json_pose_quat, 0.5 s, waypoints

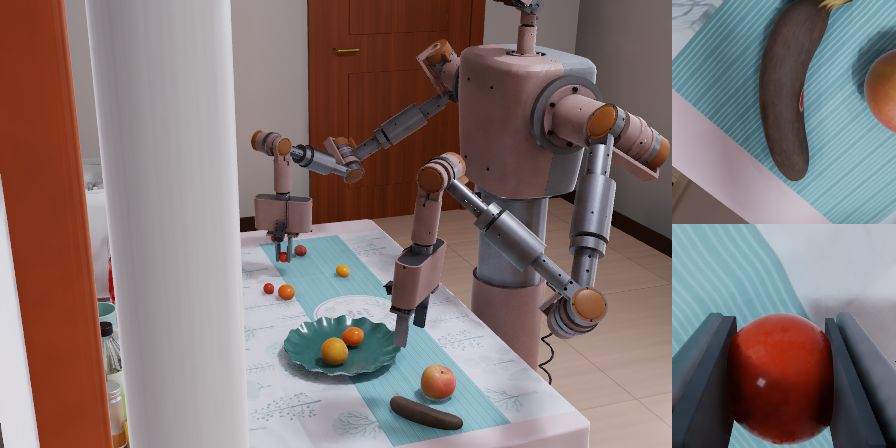R 499 -267 59, 1 0 -100, 87 -49 0, 21. L 443 422 178, 7 -7 -99, -72 -70 0, 78. Camera 989 1665 878, -29 -89 -35, -95 31 0
{"right": {"position": [0.499, -0.267, 0.059], "rotation": [0.001, 0.864, 0.503, 0.002], "gripper": 0.021}, "left": {"position": [0.443, 0.422, 0.178], "rotation": [0.019, 0.920, -0.389, 0.048], "gripper": 0.078}}

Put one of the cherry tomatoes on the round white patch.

{"right": {"position": [0.486, -0.242, 0.076], "rotation": [0.000, 0.866, 0.500, 0.003], "gripper": 0.020}}
